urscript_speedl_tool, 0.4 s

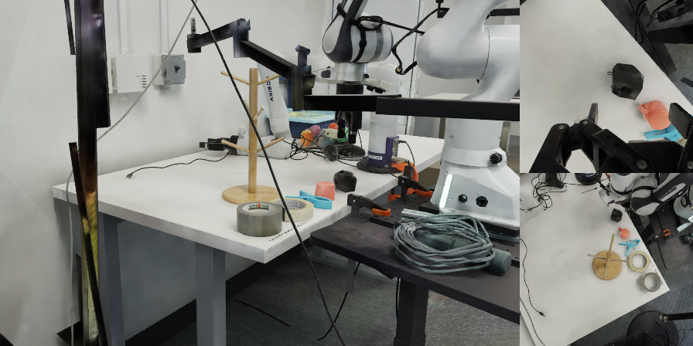R 249 246 1356, -1 100 1, 17 1 -99, 85. Camera 391, 0 25 97, 100 -1 0

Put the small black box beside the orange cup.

speedl(in_tool([0.000, 0.000, 0.003, 0.01, 0.00, 0.01]), a=5)
rq_move(8)
